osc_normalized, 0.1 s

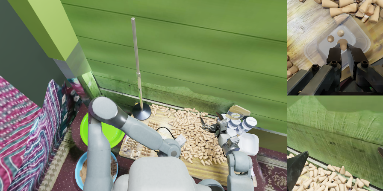R 422 -341 242, 94 23 -25, 24 -97 3, 101. L 243 -136 97, 16 -18 -97, -76 -64 0, 10. Camera 25 29 1176, 50 0 -87, -2 -100 -2

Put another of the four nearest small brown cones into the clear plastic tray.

[0.000, 0.000, 0.000, 0.000, 0.000, 0.000, -1.00, 0.012, -0.001, -0.078, 0.001, -0.013, -0.004, 0.90]
